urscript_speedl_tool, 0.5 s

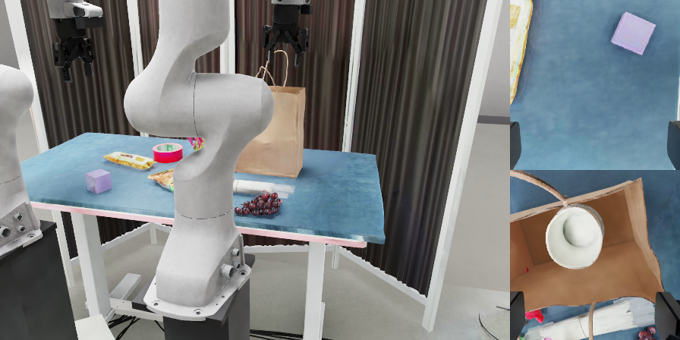R 83 156 1233, -4 100 2, 85 5 -52, 77. L -490 190 1166, 2 100 1, -24 2 -97, 85. Camera 504, 0 37 93, 100 0 0

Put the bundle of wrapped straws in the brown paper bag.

speedl(in_tool([-0.096, 0.085, 0.043, 0.00, 0.00, 0.50]), a=5) # right
rq_move(24) # right
speedl(in_tool([0.000, 0.000, 0.000, 0.00, 0.00, 0.00]), a=5) # left
rq_move(0) # left
